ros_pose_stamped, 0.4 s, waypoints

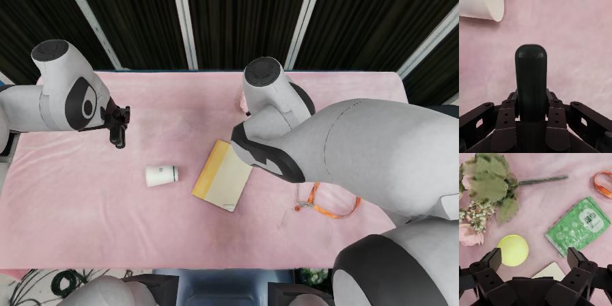R 540 -110 129, 16 -16 -97, -83 -55 -5, 85. L 509 351 125, 0 -1 -100, -21 98 -1, 28. Camera 152 -16 868, 36 2 -93, 6 -100 0
right_pose: {position: {x: 0.5400, y: -0.1100, z: 0.1294}, orientation: {x: 0.874, y: -0.472, z: 0.110, w: 0.030}}
right_gripper: {position: 0.0849}
left_pose: {position: {x: 0.5095, y: 0.3509, z: 0.1247}, orientation: {x: -0.105, y: 0.994, z: -0.007, w: 0.002}}
left_gripper: {position: 0.0284}

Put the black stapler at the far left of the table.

right_pose: {position: {x: 0.5356, y: -0.0565, z: 0.1072}, orientation: {x: 0.952, y: -0.236, z: 0.191, w: 0.036}}
left_pose: {position: {x: 0.4510, y: 0.4263, z: 0.0722}, orientation: {x: -0.149, y: 0.989, z: -0.002, w: 0.002}}
left_gripper: {position: 0.0000}
